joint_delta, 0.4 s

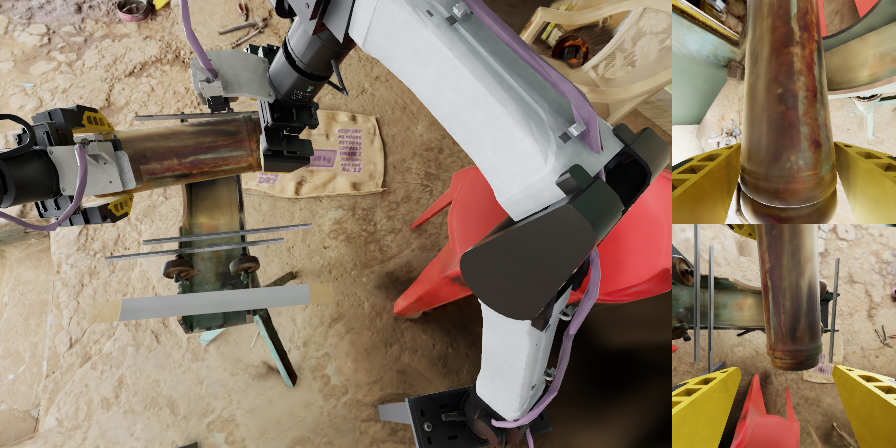R joints 30 119 130 -77 -16 -64, 389 -39 940, 20 43 -88, 97 6 25, 94. L joints -14 83 62 -22 17 75, 383 164 896, 61 -46 -65, -75 -6 -66, 84. Camera 55 -50 1278, 46 -15 -88, -17 -98 8

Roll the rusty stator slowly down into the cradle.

R503505492505516508501 L480450382663434516460
